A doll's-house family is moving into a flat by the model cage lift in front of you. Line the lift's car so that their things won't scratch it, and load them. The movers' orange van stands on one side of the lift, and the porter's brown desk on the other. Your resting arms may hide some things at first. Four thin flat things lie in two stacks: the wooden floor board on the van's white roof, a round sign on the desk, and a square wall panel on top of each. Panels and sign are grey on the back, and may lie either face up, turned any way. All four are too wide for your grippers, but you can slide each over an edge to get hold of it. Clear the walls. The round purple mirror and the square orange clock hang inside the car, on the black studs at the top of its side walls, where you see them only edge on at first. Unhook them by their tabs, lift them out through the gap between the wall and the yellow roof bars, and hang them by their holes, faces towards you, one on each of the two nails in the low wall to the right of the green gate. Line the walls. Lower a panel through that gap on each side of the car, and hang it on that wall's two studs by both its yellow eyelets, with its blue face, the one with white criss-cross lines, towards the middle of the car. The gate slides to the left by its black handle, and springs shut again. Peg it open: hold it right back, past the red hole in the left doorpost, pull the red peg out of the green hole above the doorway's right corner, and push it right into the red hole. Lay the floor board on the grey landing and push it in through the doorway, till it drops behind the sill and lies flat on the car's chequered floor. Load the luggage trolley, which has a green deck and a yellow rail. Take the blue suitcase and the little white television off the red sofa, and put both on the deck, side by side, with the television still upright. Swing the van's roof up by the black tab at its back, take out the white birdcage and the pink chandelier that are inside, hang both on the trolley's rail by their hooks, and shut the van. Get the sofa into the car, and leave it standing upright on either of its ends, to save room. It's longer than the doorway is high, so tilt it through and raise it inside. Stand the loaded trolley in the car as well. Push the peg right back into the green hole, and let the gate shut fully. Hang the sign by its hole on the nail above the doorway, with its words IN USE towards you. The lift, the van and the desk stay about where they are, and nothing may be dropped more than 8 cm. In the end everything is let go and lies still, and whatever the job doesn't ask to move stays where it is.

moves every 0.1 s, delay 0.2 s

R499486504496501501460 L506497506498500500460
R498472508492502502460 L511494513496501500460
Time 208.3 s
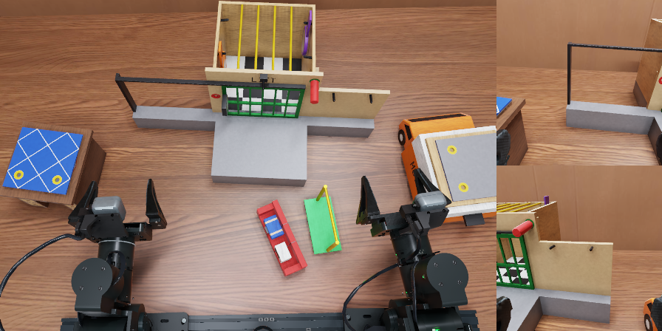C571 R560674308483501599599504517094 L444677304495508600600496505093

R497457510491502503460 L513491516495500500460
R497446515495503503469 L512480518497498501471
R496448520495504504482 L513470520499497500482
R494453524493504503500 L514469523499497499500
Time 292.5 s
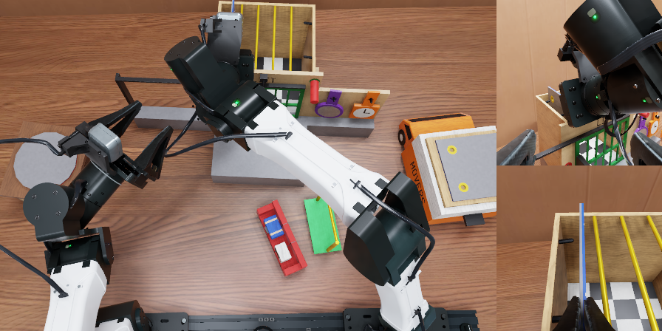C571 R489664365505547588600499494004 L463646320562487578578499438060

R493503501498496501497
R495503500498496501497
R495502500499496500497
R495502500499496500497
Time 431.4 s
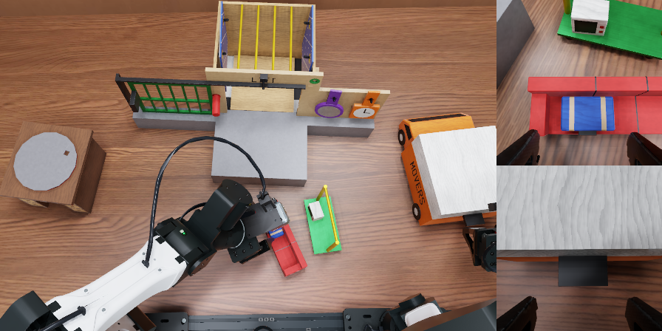C571 R608700288493585552599500513060 L507708290557579524539500408055

hold
hold
L502503500
L505507501
L506511501
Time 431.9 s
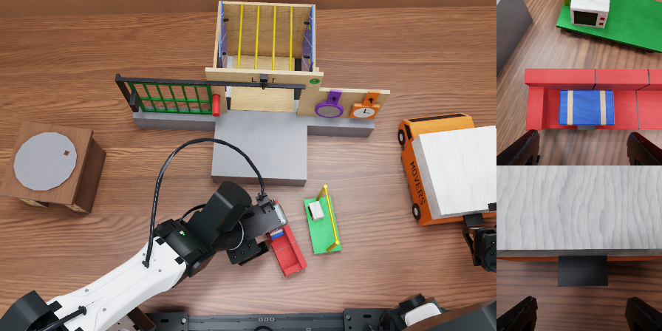C571 R608700288493585552599500513060 L506709289556579524540500408055

L505514500
L502510499
L502509499
L503508500
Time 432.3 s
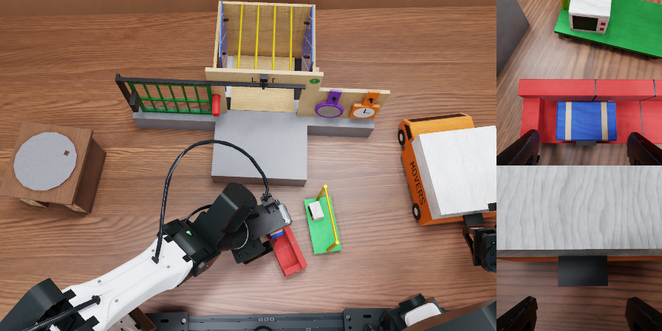C571 R608700288493585552599500513060 L509711290557579525540500408055

L503509500
L503510500
L503510500
L503510500
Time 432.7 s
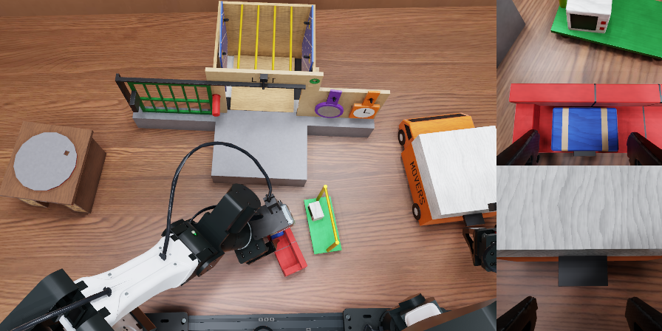C571 R608700288493585552599500513060 L510713290557579525540500408055

L501507499
L500504499
L499502499
L499502500
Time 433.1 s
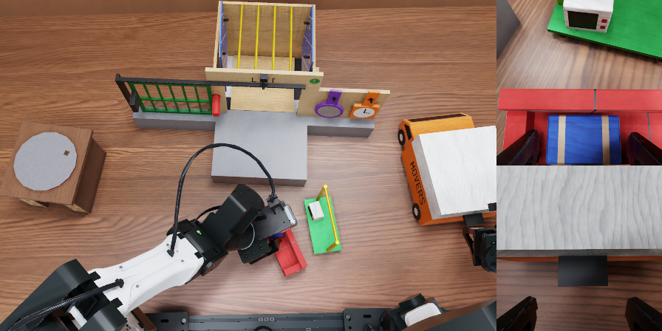C571 R608700288493585552599500513060 L511715291556579525540500408055

L499502500
L499502499
L499502499
L499502500
L499502500
L499502499
L499502500
L499502500
L499502499
L499502499
L499502500
L499502499
L499502499
L499502500
L499502500
L499502499
L499502499
L499502500
L499502500
L499502500
L499502499
L499502500
L499502500
L499502500
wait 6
L500500500501499500484
L500500500501499500484
L500500499500499500492
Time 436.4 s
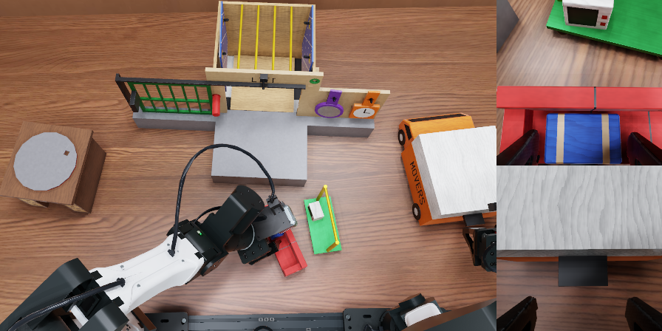C571 R608700288493585552599500513060 L511716290556579524540500408055

hold
hold
hold
L499490498500500501506
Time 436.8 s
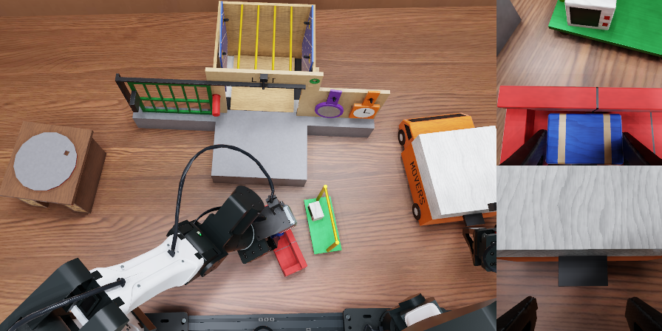C571 R608700288493585552599500513060 L511716291556579525541500409043

L497479498
L497466499
L500456502503500497500
L518453504505505494500
L532457502505509494500
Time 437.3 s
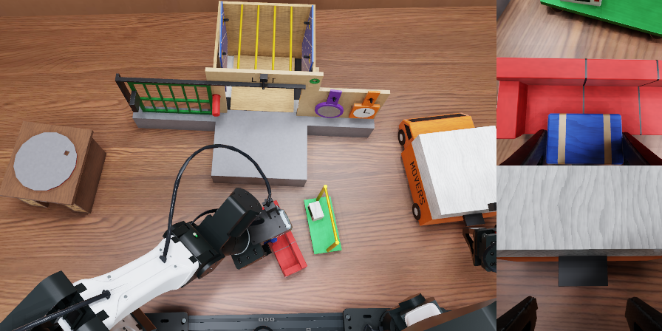C571 R608700288493585552599500513060 L507714287551583521541498409043

L543473497504513495500
L544486494502513496500
L539495494501512497500
L527491498502509497500
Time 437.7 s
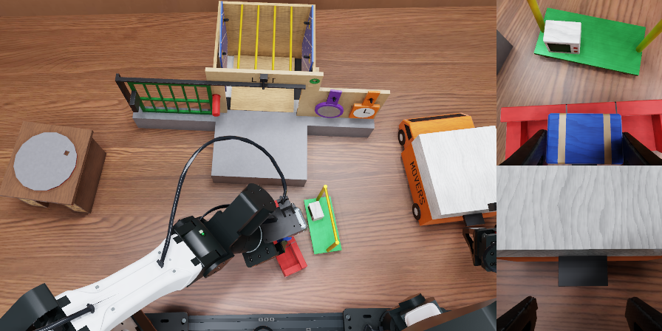C571 R608700288493585552599500513060 L514705287555581521535500406043

L525489500502508496500
L526490501502508496500
L525492500502507496500
L522493501502506496500
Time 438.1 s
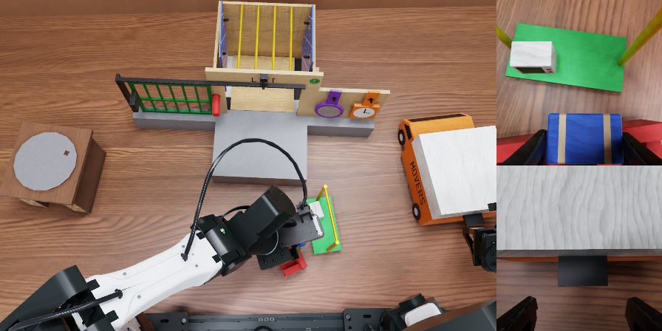C571 R608700288493585552599500513060 L522708284556582515527499404043

L519493503502505496500
L518493504502504496500
L517494504502504496500
L516496503502504496500
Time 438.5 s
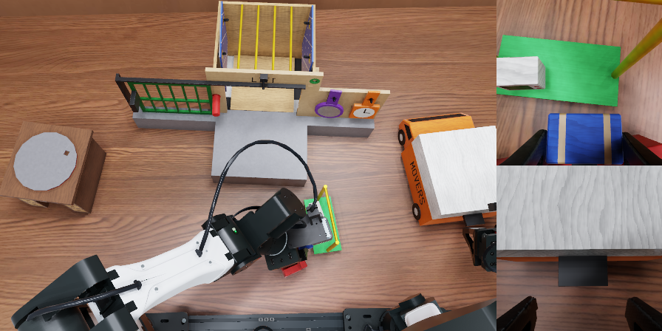C571 R608700288493585552599500513060 L525710284556581514525499403043

L515498502501503497500
L513498501501503498500
L510497500500503499500
L508497500500503499500
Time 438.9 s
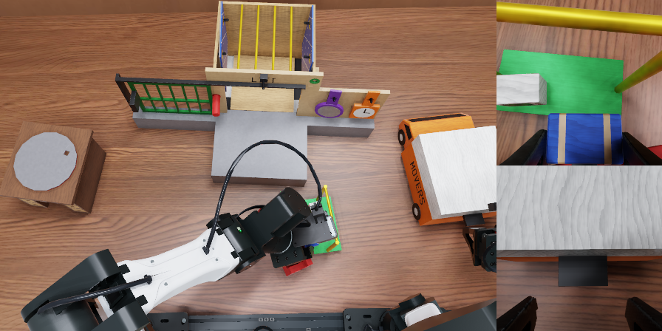C571 R608700288493585552599500513060 L528710285559580515524500403043

L507496500500503499500
L507496500
L507496500
L507496500
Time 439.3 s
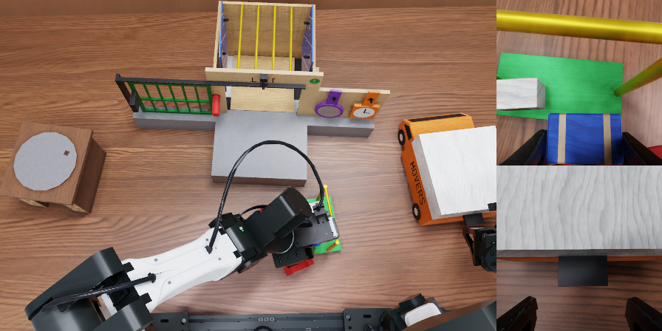C571 R608700288493585552599500513060 L529710285559580514524500403043

L506495500
L506496500
L506495499
L505495499
L505495499
L505495499
L505495499
L505495500
L505495499
L505495500
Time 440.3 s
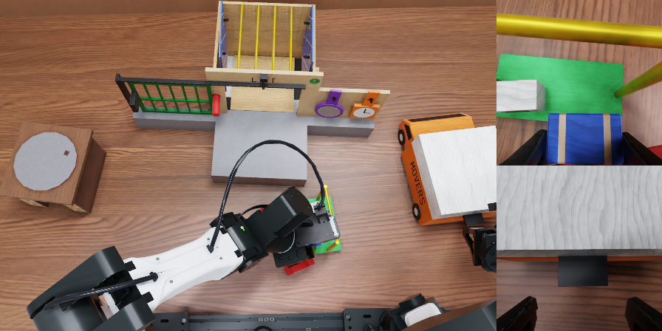C571 R608700288493585552599500513060 L529711285559580514523500403043

L505494500
L505494501
L505494501
L505494501
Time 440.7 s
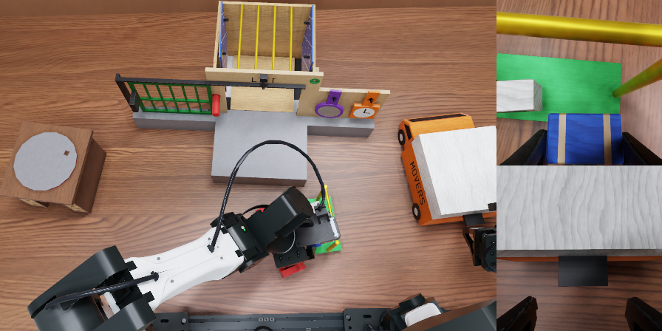C571 R608700288493585552599500513060 L529711285558580513523499403043

L505494501
L505494501
L504495501
L502497500
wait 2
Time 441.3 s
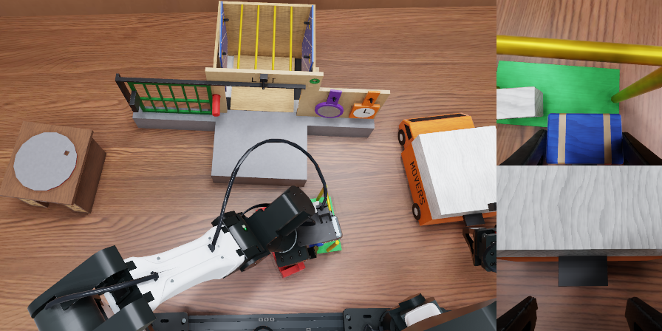C571 R608700288493585552599500513060 L530710285560579513522500402043

hold
L503502501
L505505501
L507508502
L508508503
L508507503
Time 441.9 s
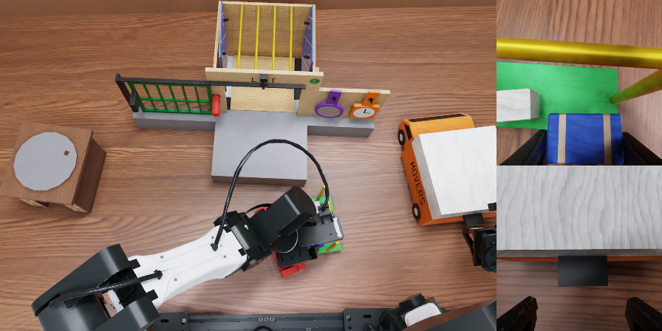C571 R608700288493585552599500513060 L531711285559580512521499402043

L508506503
L506504504
L506504504
L506504505501497498500
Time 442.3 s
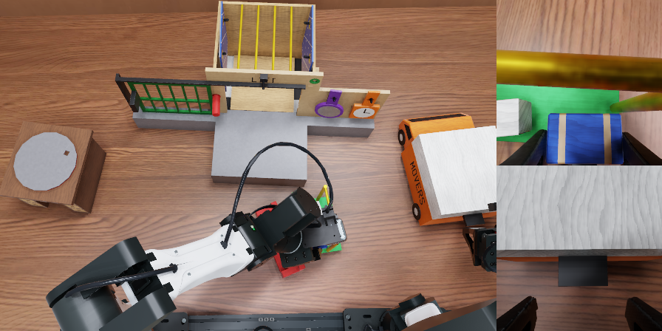C571 R608700288493585552599500513060 L533714285559580511519499402043

L506504504501497499500
L503503503
L502502503
L501501503
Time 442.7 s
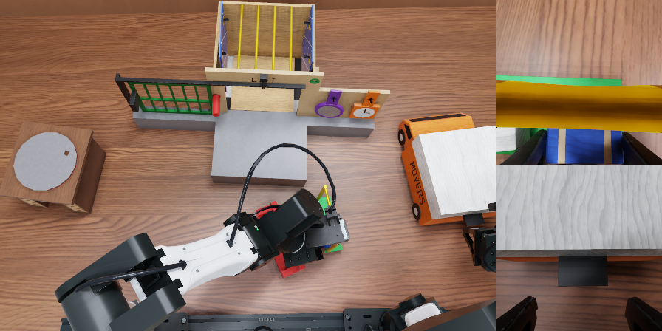C571 R608700288493585552599500513060 L535715285560579512519500402043

L501500503
L501500503
L501500503
L501500503
L501500503
L501500503
L501500503
L500500503
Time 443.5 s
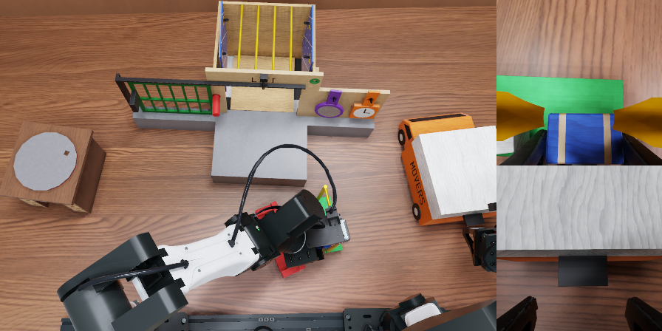C571 R608700288493585552599500513060 L535716285560579512520500402043

L500500502
hold
hold
hold
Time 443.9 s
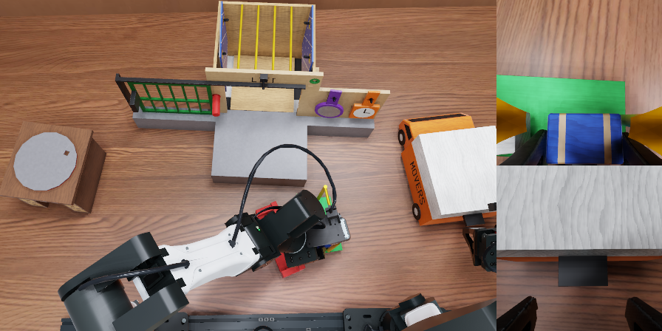C571 R608700288493585552599500513060 L535716286560579513521500402043

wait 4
R500505503 L500500501500500500514
R500509506 L500500501500500500507
R498513508
R495517507498501503500
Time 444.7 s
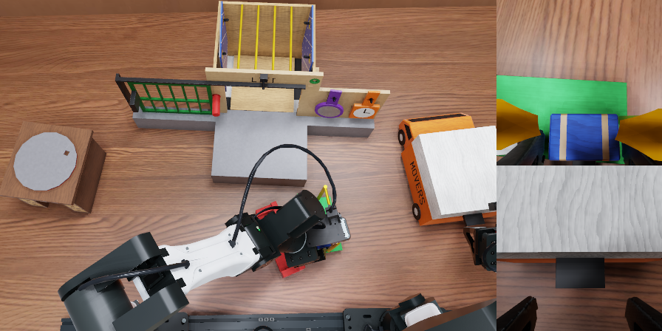C571 R609699289495585553599498513060 L535716286559579513522500402051

R495519506497501504500 L494493499
R496519505497502504500 L488486498
R497515501497502503500 L483478497
R497511498497502503500 L482470496
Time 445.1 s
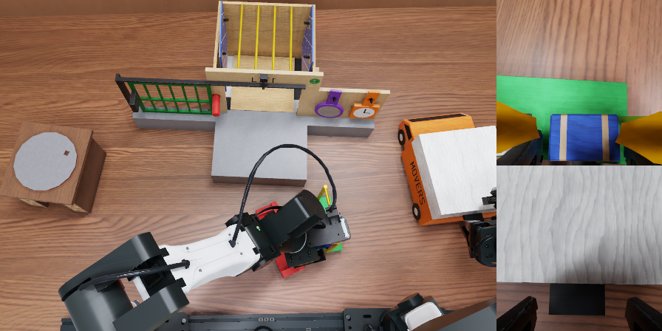C571 R608703293494584554599497516060 L535716286559580513522500402051

R498508497497502502500 L476467496502499497500
R498507497497502502500 L470467495501498497500
R498507497497502502500 L471475494501498498500
R498507497498502502500 L469477495501494497500
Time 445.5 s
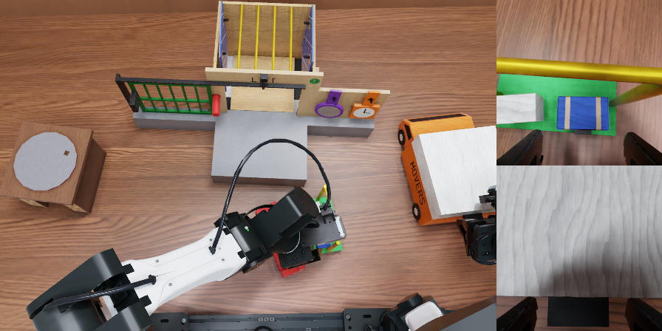C571 R608704294494584553599498515060 L530706285560579515523500403051

R498507497498502502500 L465478495501490497500
R498507497498501502500 L462477497501487497500
R498506497498501502500 L462474500501485496500
R499506497 L460476500501483496500
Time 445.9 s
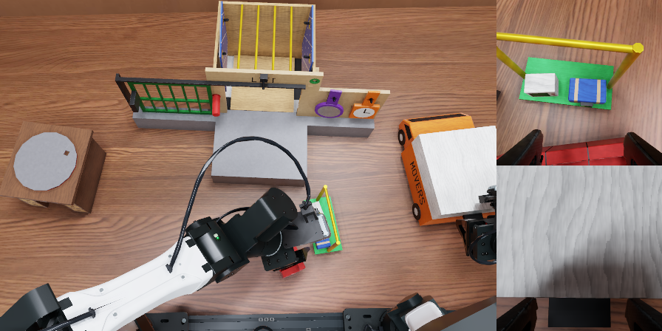C571 R608704294494585553599498515060 L523696284562575520529502404051

R499506498 L460479500500483497500
R499506498 L461479501500482497500
R499506497 L462480502500482497500
R499505497 L464479503501483496500
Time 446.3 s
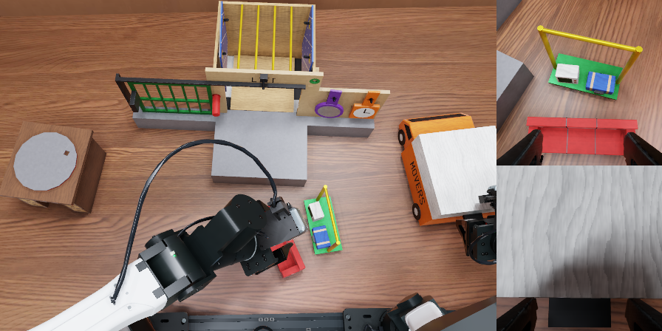C571 R608704293494585553599498515060 L513684284563571532543502410051

R499505498 L474485503501487497500
R499505498 L478486503501489497500
R499505498 L480487503501490498500
R499505498 L480483503502490497500
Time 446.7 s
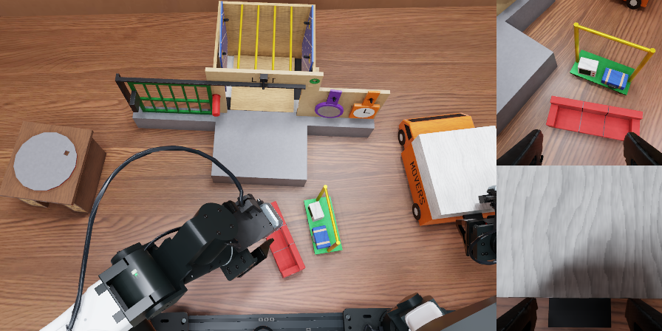C571 R608705293494585553599498515060 L504678284561568541555501417051

R499505498 L483482504502491497500
R499505498 L485486503502493497500
R499504498 L487489503501494498500
R499503498 L488490502501494498500
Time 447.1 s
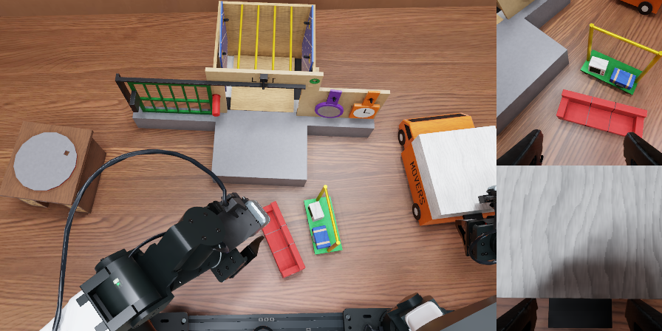C571 R608705293493585552599499514060 L500674284559567546561500421051

R499502499 L489490502501495498500
R500502499 L488490501502495498500
R499502499 L488490501502495499500
R499502499 L490492501501496499500
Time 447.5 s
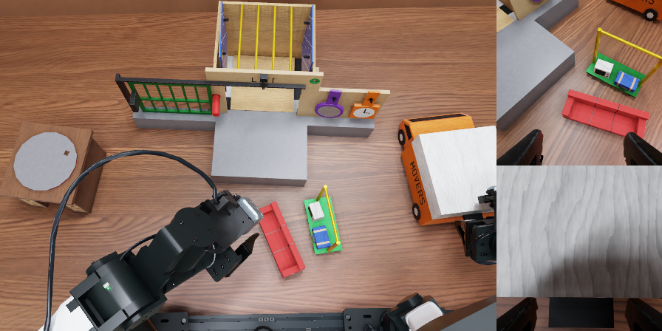C571 R608705293493585552599500514060 L497672285558566548565500424051

R499502499 L493494502501497499500
L494497501
L494498500
L494498500
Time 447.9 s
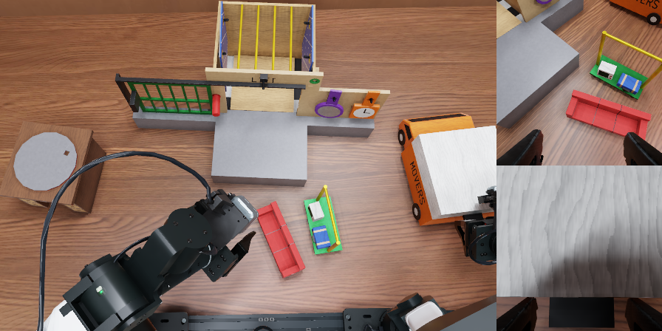C571 R608705293493585552599500514060 L496670285557565550566500425051

L494498500
L495498500
L495498500
L496499500
L496499500
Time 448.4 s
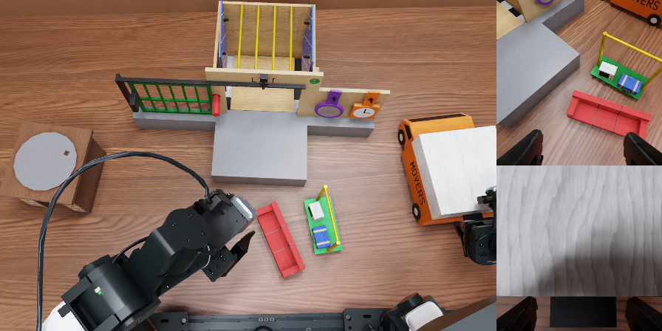C571 R607706293493585552599500514060 L496670285557565551566500425051

L496499500
L497499500
L497499501
L497499501
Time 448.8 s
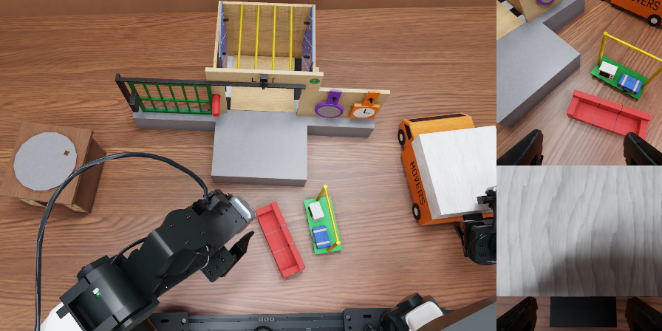C571 R607706293493585552599500514060 L495670285557565551567500425051

L497500500
L498499500
hold
hold
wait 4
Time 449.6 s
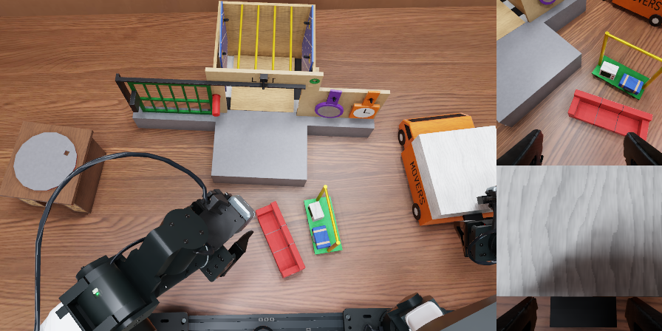C571 R607706293493585552599500514060 L495670285557565551567500426051

hold
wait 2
R500500500500500500495
R500500500500500500495
R500500500500500500495
